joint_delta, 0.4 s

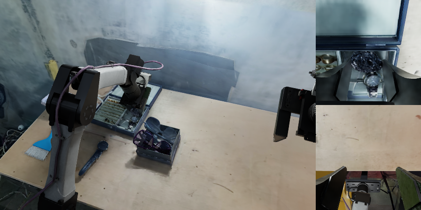R joints -11 85 109 -86 -6 -10, 278 -272 317, 48 2 -88, 2 -100 -2, 87. L joints 0 127 95 -35 2 2, 482 223 26, 39 -4 -92, -5 -100 2, 51. Camera -85 -79 717, 65 24 -72, 34 -94 0

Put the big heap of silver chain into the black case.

L497492494506485492515
